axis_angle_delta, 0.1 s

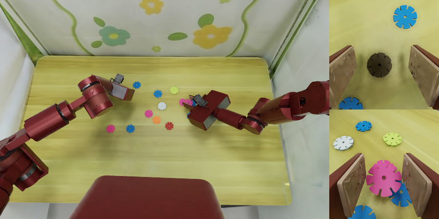R 517 -89 48, 53 63 -57, 77 -64 0, 32. L 559 174 46, 40 -15 -90, -35 -94 0, 48. Camera 120 -11 930, 38 1 -93, 4 -100 0

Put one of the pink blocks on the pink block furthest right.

right position: -0.3 0.1 -0.7; rotation: -0.77 0.55 0.31 0.1; gripper: 2.6
left position: 0.0 0.2 -0.3; rotation: -0.34 -0.11 0.94 0.6; gripper: 4.8
